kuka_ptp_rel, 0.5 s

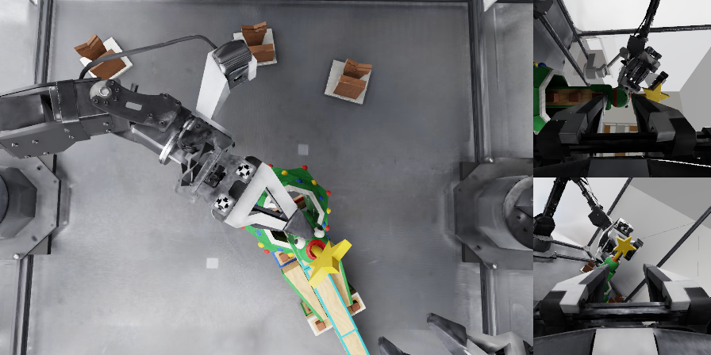R joints 57 -8 28 -96 99 71, -113 -138 389, 63 77 13, 56 -56 61, 46. L joints 14 -1 18 -97 46 19, -19 -46 345, -51 -85 -11, -9 -7 99, 33. Camera -7 -11 712, 9 -1 -100, 2 -100 1

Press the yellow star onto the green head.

R: GRIP(46.6)
L: PTP_REL {A1 -0.10, A2 0.10, A3 0.22, A4 -0.35, A5 -0.06, A6 0.49}
L: GRIP(34.5)
